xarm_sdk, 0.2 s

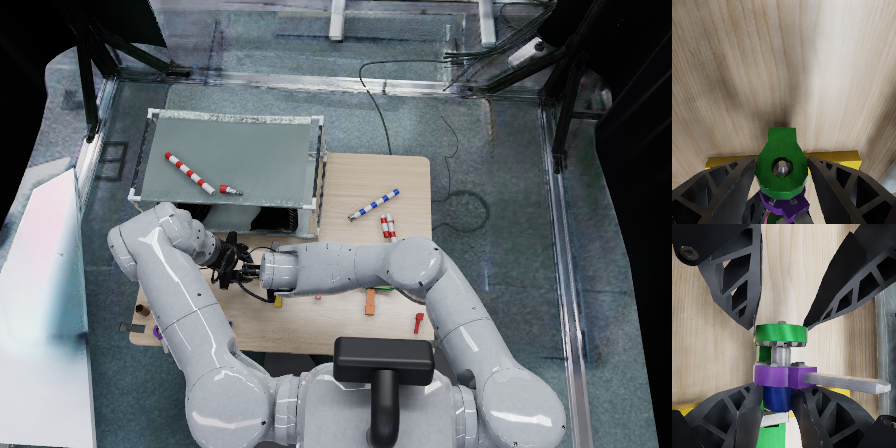R 348 245 57, 26 28 -92, 96 -3 27, 21. L 351 295 55, -1 -50 -87, 100 -2 0, 34. Camera -23 53 1304, 38 2 -92, 5 -100 0
right.set_servo_cartesian([348.5, 245.1, 57.3, 163.9, -16.2, 93.1])
right.set_gripper_position(223)
left.set_servo_cartesian([351.4, 294.5, 55.1, 180.0, 29.8, 88.8])
left.set_gripper_position(367)

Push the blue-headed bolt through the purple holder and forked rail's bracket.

right.set_servo_cartesian([348.3, 247.9, 57.3, 163.8, -16.2, 93.2])
right.set_gripper_position(90)
left.set_servo_cartesian([351.4, 294.5, 55.1, 180.1, 29.8, 88.9])
left.set_gripper_position(233)
